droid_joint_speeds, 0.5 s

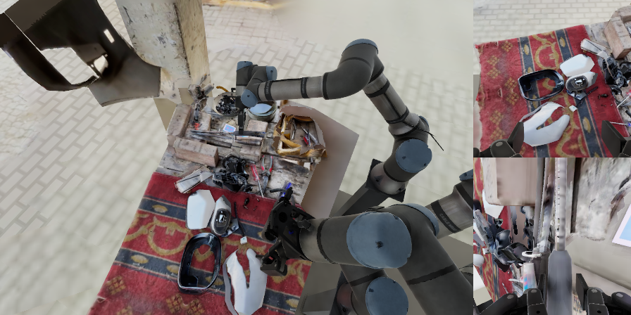R joints -88 -141 -67 -81 132 -25, 700 -201 86, -28 65 -71, 21 -67 -71, 39. L joints -45 -52 -110 -85 70 40, 373 333 483, 49 1 -87, 2 -100 0, 88. Camera 361 503 1122, 24 -46 -85, -89 -45 0

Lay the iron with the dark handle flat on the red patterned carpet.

[0.01, 0.00, -0.02, 0.03, 0.00, 0.01, 0.55, 0.00, 0.00, 0.00, 0.00, 0.00, 0.00, 0.00]
